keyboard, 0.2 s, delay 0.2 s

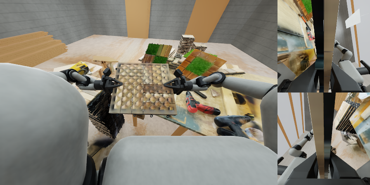R 148 306 341, -100 1 -1, 0 96 29, 23. L -96 303 344, 100 1 1, 2 -96 -29, 23. Base. Camera 543, 0 72 69, 100 0 0

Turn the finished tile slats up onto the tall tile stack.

R> a1 r1 w1 k5 x23 L> r3 w1 k5 x23
